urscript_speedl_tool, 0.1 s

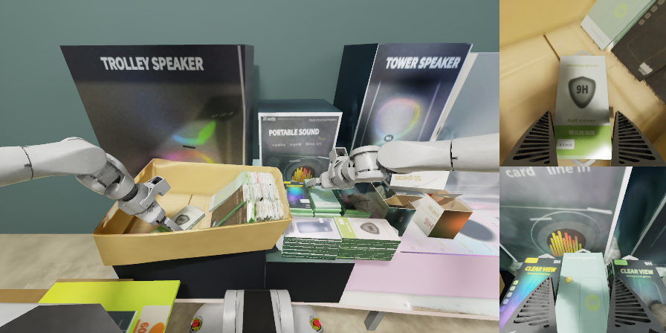R 296 483 682, -1 70 71, 100 1 0, 102. L -292 565 534, 20 92 34, 86 0 -52, 108. Base. Camera 1312, 0 50 87, 100 0 0

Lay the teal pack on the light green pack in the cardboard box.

speedl(in_tool([-0.031, 0.001, 0.014, -0.01, -0.02, -0.04]), a=5) # right
rq_move(38) # right
speedl(in_tool([0.000, 0.000, 0.000, 0.00, 0.00, 0.00]), a=5) # left
rq_move(21) # left
set_base([0.000, 0.000, 0.00])
